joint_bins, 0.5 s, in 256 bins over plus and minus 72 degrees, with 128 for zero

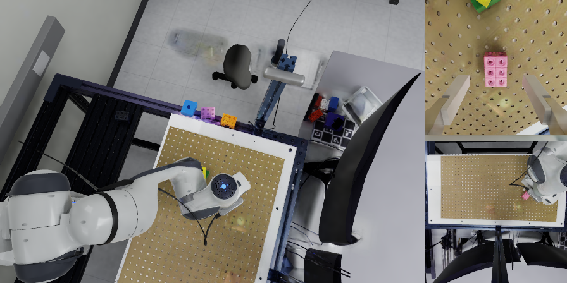R joints -1 24 24 -122 -17 143 -58, 534 224 86, 2 0 -100, 67 74 1, 79. Camera 530 105 1236, -8 28 -96, 96 26 0

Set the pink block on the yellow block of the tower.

130 135 125 127 123 135 132 255
